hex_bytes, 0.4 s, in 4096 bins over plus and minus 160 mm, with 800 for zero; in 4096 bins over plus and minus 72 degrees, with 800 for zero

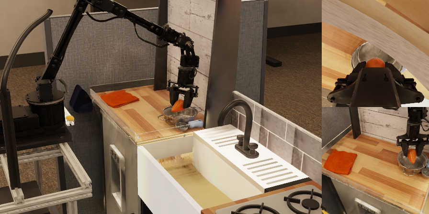R 58 488 1260, -10 98 -14, 81 0 -58, 31. Camera 543, 0 37 93, 100 -1 0

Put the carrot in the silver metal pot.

81D80690480C7E97FDB03
